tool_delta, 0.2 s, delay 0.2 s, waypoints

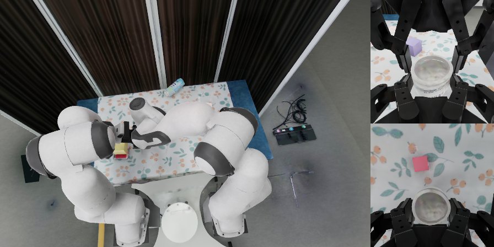R -205 1029 454, 0 100 0, 14 0 -99, 61. L -219 1054 452, 86 50 12, 15 -1 -99, 58. Camera 1173, -1 89 46, 100 1 0

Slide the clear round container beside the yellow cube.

R500500500500500500524 L499500499500501500460
